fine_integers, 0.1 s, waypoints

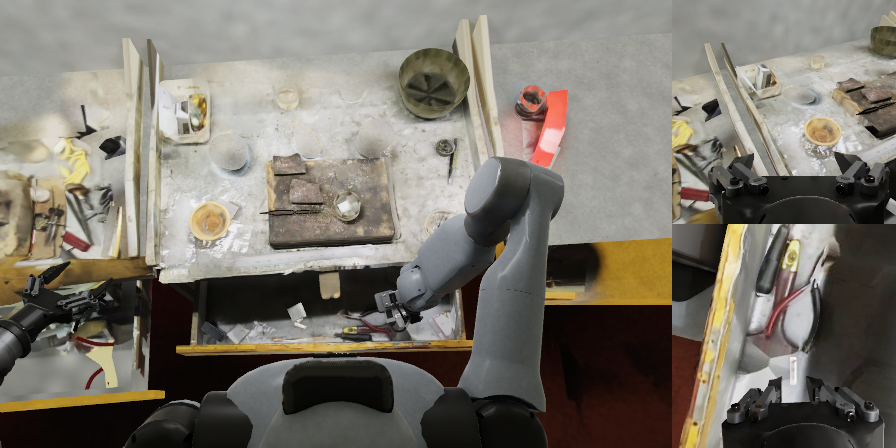R 276 -188 -177, 1 -1 -100, 97 26 1, 27. L 294 450 235, 74 -31 -60, -37 -93 2, 90. Camera 44 2 1150, 34 -1 -94, -3 -100 0
27650,-18807,-17653,19045,24852,-27,2748,29426,45036,23470,26025,-4881,12998,8980

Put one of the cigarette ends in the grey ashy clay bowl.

27540,-18624,-19567,19212,24805,-78,2790,29426,45036,23470,26025,-4881,12998,8980
